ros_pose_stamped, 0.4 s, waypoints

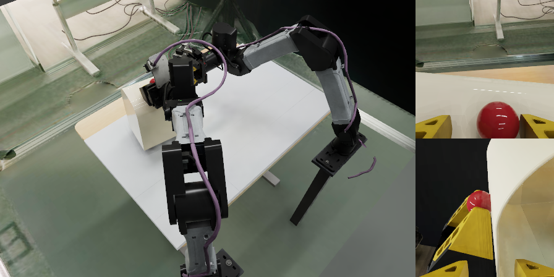R 447 2 217, 7 100 1, -3 1 -100, 29. L 459 82 226, 93 -6 -37, -7 -100 0, 42. Camera -109 401 816, 44 -41 -80, -68 -73 0
right_pose: {position: {x: 0.4470, y: 0.0016, z: 0.2168}, orientation: {x: -0.704, y: 0.036, z: -0.014, w: 0.709}}
right_gripper: {position: 0.0288}
left_pose: {position: {x: 0.4587, y: 0.0822, z: 0.2263}, orientation: {x: 0.826, y: -0.029, z: 0.562, w: 0.017}}
left_gripper: {position: 0.0421}

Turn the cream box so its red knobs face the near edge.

right_pose: {position: {x: 0.4524, y: 0.0103, z: 0.2148}, orientation: {x: -0.701, y: 0.042, z: -0.022, w: 0.711}}
right_gripper: {position: 0.0298}
left_pose: {position: {x: 0.4744, y: 0.0756, z: 0.2283}, orientation: {x: 0.824, y: -0.043, z: 0.564, w: 0.025}}
left_gripper: {position: 0.0428}
